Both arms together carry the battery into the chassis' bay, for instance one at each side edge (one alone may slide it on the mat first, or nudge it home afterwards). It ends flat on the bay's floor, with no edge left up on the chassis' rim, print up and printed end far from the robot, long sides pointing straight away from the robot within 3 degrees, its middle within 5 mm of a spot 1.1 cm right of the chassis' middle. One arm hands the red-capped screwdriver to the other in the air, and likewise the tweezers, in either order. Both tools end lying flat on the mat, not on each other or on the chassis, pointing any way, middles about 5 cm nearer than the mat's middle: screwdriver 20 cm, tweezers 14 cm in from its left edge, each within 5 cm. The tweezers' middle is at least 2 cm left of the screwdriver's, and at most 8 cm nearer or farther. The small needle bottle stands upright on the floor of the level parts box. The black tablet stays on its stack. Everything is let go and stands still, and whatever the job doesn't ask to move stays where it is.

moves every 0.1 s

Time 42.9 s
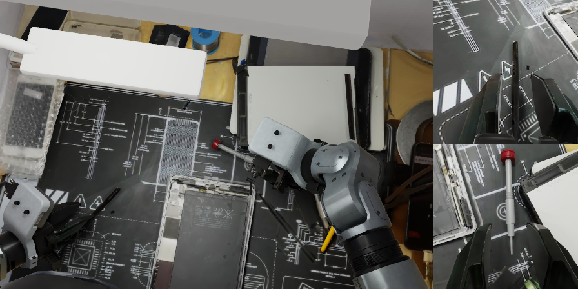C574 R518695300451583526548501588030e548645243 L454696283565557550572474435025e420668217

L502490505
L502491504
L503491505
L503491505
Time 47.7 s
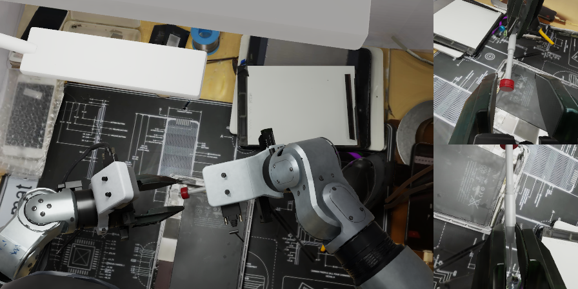C574 R508685291461591509483483597008e550638245 L489681285592534519524488404033e423672239

R495491501505493498493
R495489501505492497493
R495489501505492497493
R495489501505492497493
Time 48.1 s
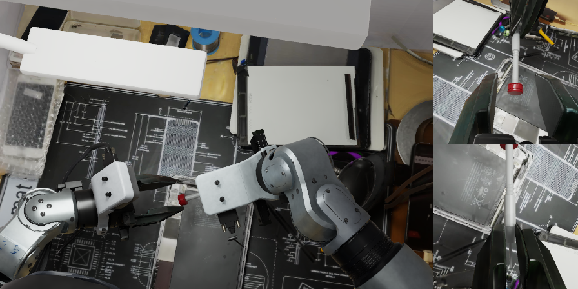C574 R507684289463593509474481595008e550637246 L489681285592534519524488404033e423672239

R495491501504493498493
R496492502503495499493
R498493503503498500493
R498494504503499501493
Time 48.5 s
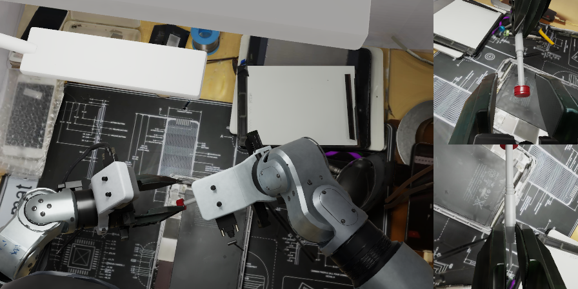C574 R506683289465593508469480593008e550636246 L489681285592534519524488404033e423672239

R499494505
R499495505
R499495505
R499495504
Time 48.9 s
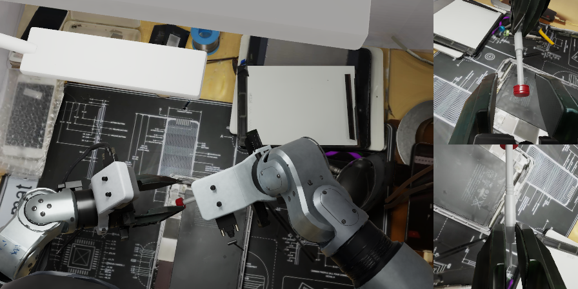C574 R506682289464593509469479593008e550636246 L489681285592534519524488404033e423672239

R499497503
R500498502
hold
hold
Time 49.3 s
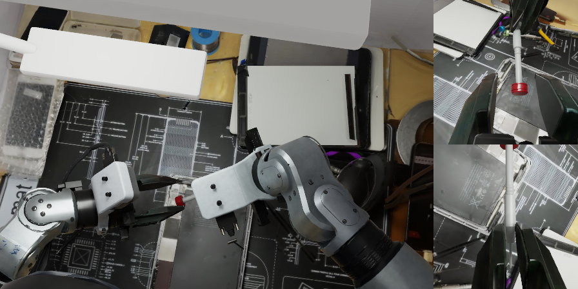C574 R506682290464593510469478592008e550636246 L489681285592534519524488404033e423672239

hold
hold
L508502501
L516504502
L513505502
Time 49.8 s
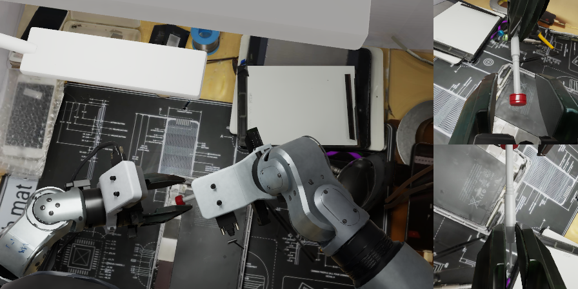C574 R506682290464593510469478592008e550636246 L493680285593533519523489403033e425673241

L511507501
L511507502
L513506502
L508505501
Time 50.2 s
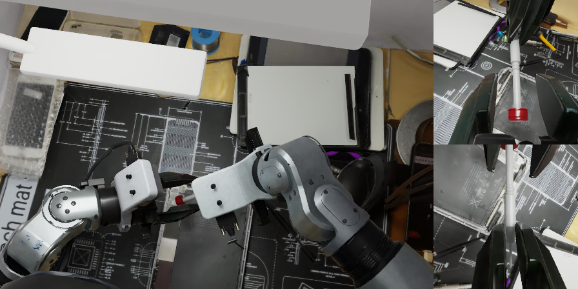C574 R506682290464593510469478592008e550636246 L497682286592533519524488404033e428674242

L506504501499501501493
L506504501499501500493
L508505501
L508504501
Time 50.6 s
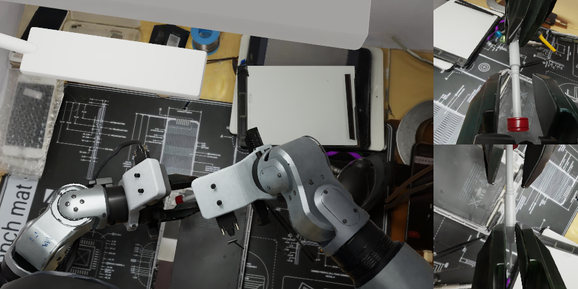C574 R506682290464593510469478592008e550636246 L499683286593533518523487403027e429674243

L509503502
L506503501
L503503501500500501474
L501501500500500501474
